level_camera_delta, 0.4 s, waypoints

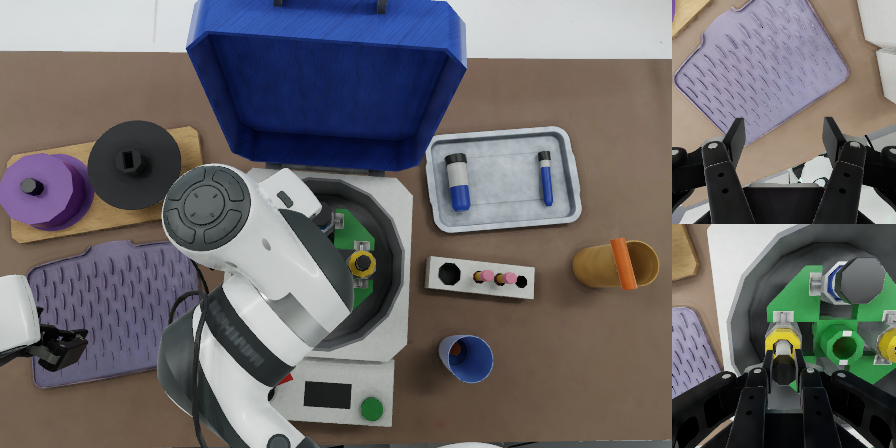R -89 664 59, 0 100 0, 100 -1 -6, 23. L -350 579 -44, 0 100 -1, 90 0 -44, 65. Camera 851, 2 99 16, 100 -2 0

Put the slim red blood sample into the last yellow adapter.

R500513500500500500478 L500500500
